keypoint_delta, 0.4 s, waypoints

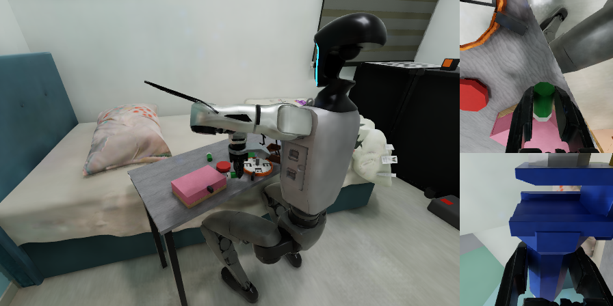R 89 264 816, -65 3 76, -15 97 -17, 40. L 30 416 586, 2 100 3, 11 2 -99, 23. Camera 563, 0 49 87, 100 0 0

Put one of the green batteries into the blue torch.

R500500500494538493506461507 L468486507568478598563472549
